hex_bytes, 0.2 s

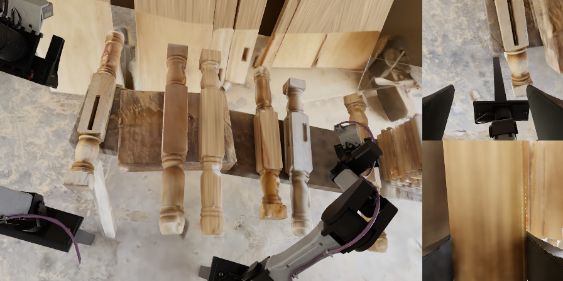R 725 780 331, 72 41 57, 54 -84 -8, 67. L -281 549 368, 13 90 43, 96 -1 -27, 87. Camera 850, 19 90 40, 98 -21 0

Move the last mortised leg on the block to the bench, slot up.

7D47B182F7E58057E8B51800800800800800800001
